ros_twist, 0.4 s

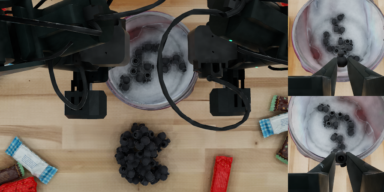R 74 -94 107, -2 50 -86, 100 2 -1, 13. L 72 42 117, -1 -51 -86, -100 0 1, 12. Camera 2 -1 713, 2 -1 -100, 0 -100 1

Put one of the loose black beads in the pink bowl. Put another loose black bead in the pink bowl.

right_twist: {linear: {x: -0.007, y: 0.049, z: -0.025}, angular: {x: 0.00, y: 0.00, z: 0.00}}
right_gripper: {position: 0.000}
left_twist: {linear: {x: -0.004, y: -0.029, z: -0.042}, angular: {x: 0.00, y: 0.00, z: 0.00}}
left_gripper: {position: 0.000}
